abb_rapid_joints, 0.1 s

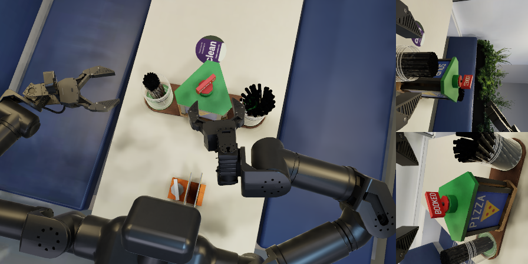R joints -100 -55 76 -138 29 -21 85, 419 -55 335, 73 21 -65, -29 96 -2, 94. L joints -101 92 -125 -103 74 -22 -49, 430 258 227, 41 -90 -17, -91 -41 0, 87. Camera 166 -68 1259, 17 4 -98, 22 -98 -1
T_ROB_R: MoveAbsJ [-100.0,-54.6,75.7,-138.0,29.4,-21.3,85.4], vmax, fine, tool0;
T_ROB_R: g_MoveTo 94.2;
T_ROB_L: MoveAbsJ [-100.8,92.1,-124.6,-103.4,74.4,-21.8,-49.0], vmax, fine, tool0;
T_ROB_L: g_MoveTo 86.8;

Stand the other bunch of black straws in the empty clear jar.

Stop;
